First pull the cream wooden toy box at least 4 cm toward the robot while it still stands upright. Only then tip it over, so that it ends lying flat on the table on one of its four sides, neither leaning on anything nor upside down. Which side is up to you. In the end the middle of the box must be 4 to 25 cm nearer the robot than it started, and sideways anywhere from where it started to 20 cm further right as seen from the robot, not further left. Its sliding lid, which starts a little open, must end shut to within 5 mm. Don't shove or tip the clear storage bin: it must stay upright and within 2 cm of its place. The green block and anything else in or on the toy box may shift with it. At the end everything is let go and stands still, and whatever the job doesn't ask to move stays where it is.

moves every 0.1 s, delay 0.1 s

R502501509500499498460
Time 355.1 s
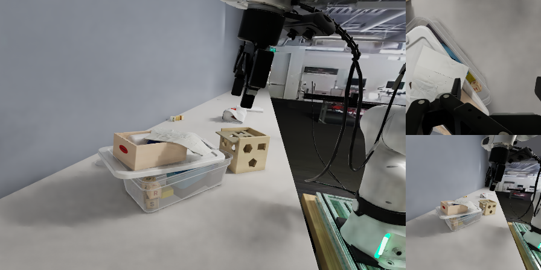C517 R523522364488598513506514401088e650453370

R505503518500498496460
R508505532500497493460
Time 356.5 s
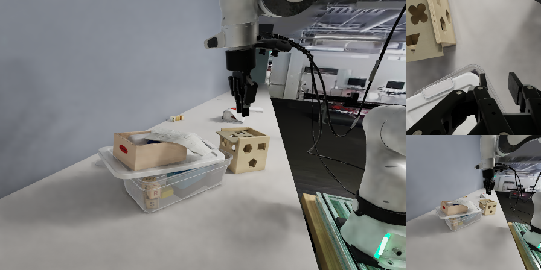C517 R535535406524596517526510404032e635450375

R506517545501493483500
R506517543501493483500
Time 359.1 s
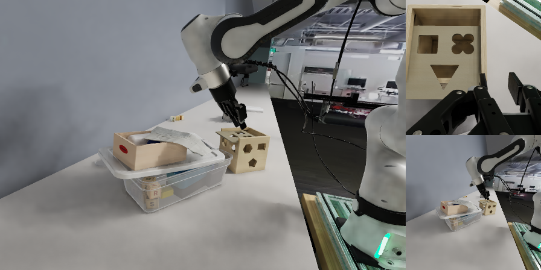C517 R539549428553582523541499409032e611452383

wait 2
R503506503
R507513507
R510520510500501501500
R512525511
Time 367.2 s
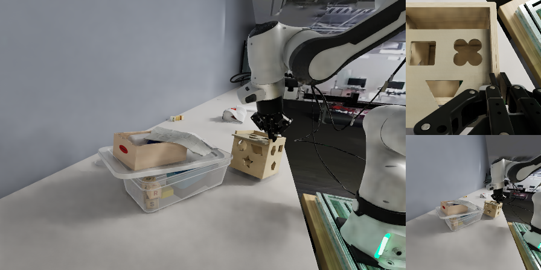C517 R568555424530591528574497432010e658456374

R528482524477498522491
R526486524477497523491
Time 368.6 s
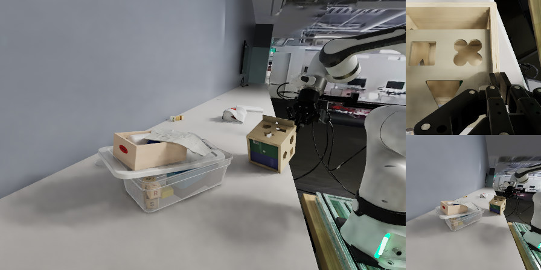C517 R599559455460580455575500434010e689477386

R513510523487498511491
R512509521489498510491
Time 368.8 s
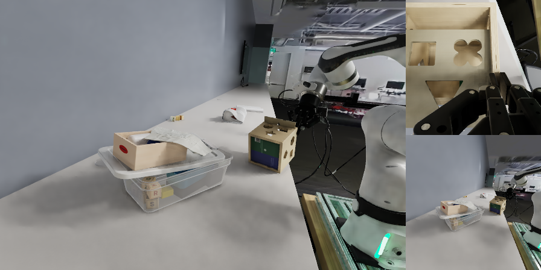C517 R601561457457575451575500434010e690478390

R513509520489498510491
R512507518491499508491
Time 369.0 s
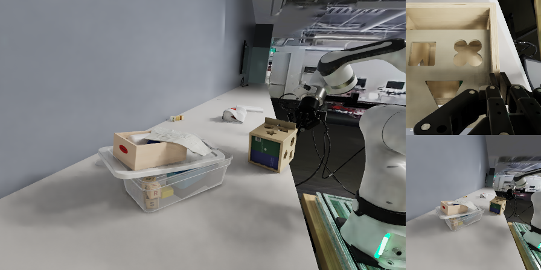C517 R602563460453569446575500434010e690480396

R511506516492499507491
R509504514494499507491
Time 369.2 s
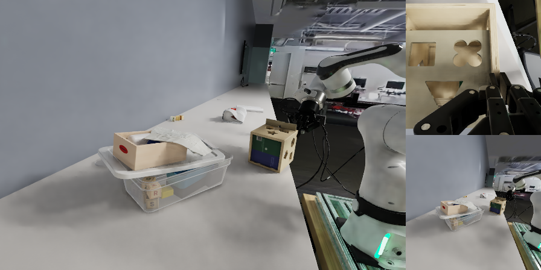C517 R603565461451566443576499435010e690481399

R508503512494500507491
R508502512495500507491
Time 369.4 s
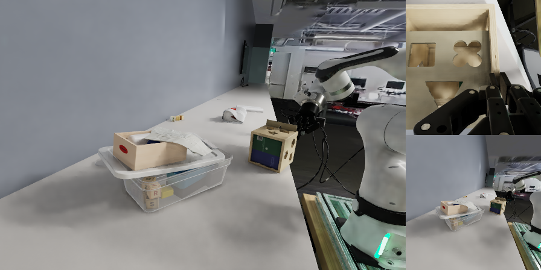C517 R604566462451564441576499435010e690482401

R507501511495500506491
R507501511495500506491
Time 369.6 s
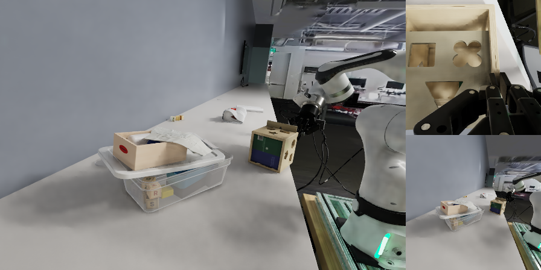C517 R605567462449562440576499435010e690484403

R507501511496500506491
R506500510497500505491
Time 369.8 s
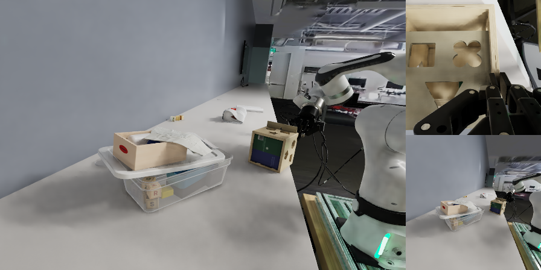C517 R605567463448559438576499435010e691485404

R506500510498501504491
R506500510499501503491
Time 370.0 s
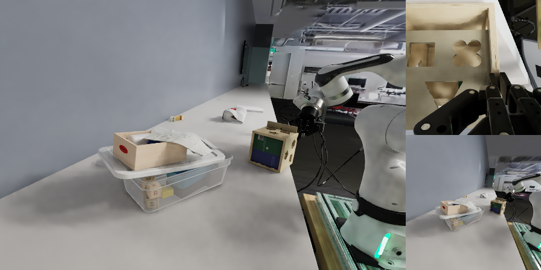C517 R605567463448558437577499436010e691486405

R506500510500501503491
R506500510
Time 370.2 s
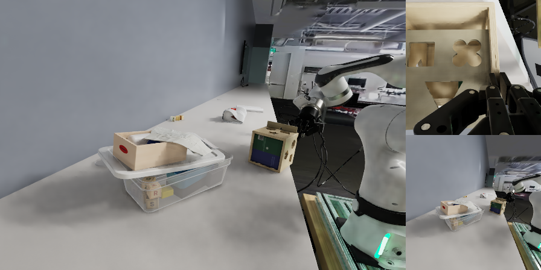C517 R605567463448557437577499436010e691486405

R506500510
R506500510
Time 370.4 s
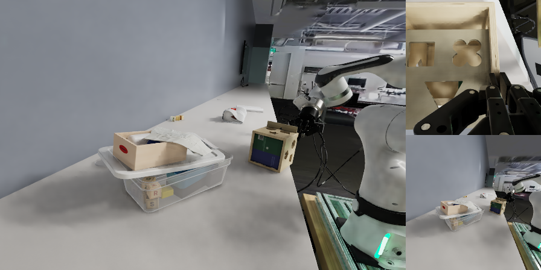C517 R605567464447556437576499435010e691487406

R505500508
R504500505
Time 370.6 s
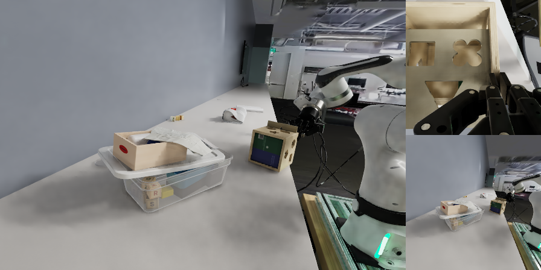C517 R606567465446556437576500435010e691487406

R502500502
hold
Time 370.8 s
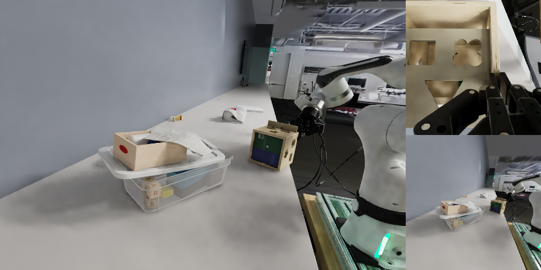C517 R606567466445555437576501435010e691487406

hold
hold
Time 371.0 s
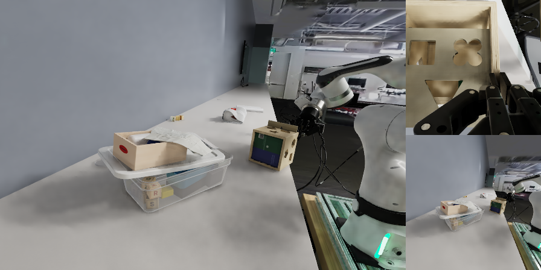C517 R606567466445556437576501435010e691487406

hold
hold
hold
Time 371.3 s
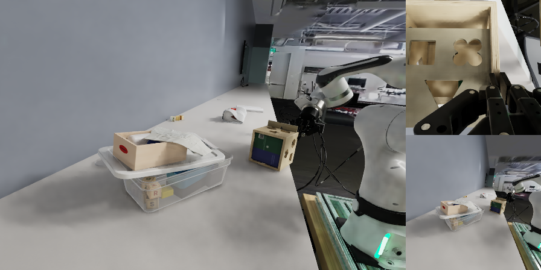C517 R606567466446556437576501435010e691486407

hold
hold
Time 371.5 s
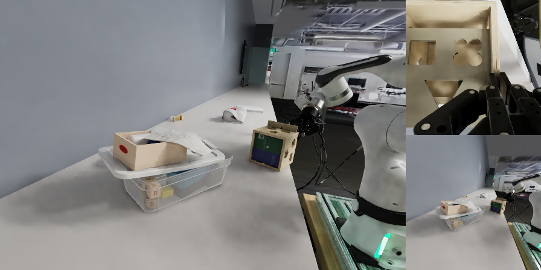C517 R606567466446556437576501435010e690486407

hold
hold
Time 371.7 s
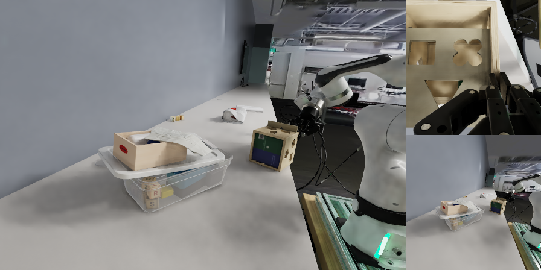C517 R606567466446557437576501435010e690486407

hold
hold
R500500498500501500523
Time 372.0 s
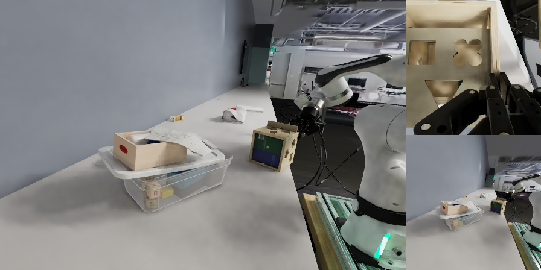C517 R606567466446557437576501435010e690485407

R500500498500501500523
R500500498500501500522
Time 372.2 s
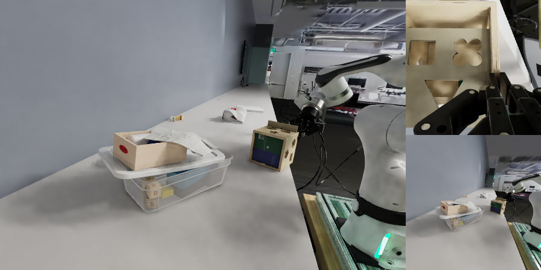C517 R607568465446557437576501435025e690485406

R499499499500501500513
hold
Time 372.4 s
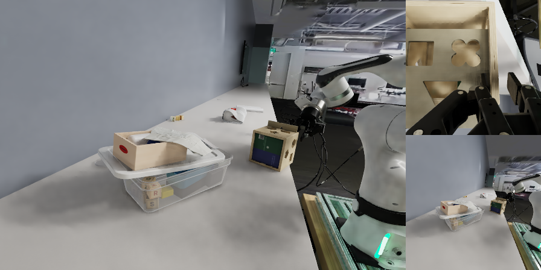C517 R607568465446556438576501435032e691485406

R498498501
R498499501
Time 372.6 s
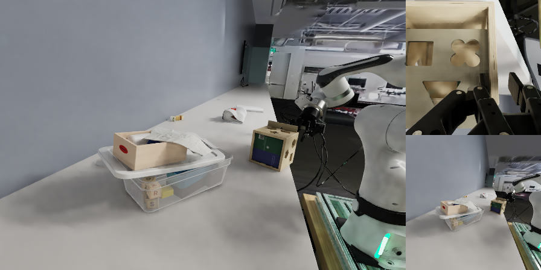C517 R607567465446557438576501435032e691485406

hold
hold
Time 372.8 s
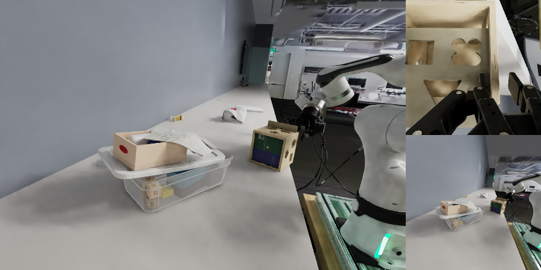C517 R607567465446557438576501435032e691485406

hold
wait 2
R504495506504500497500
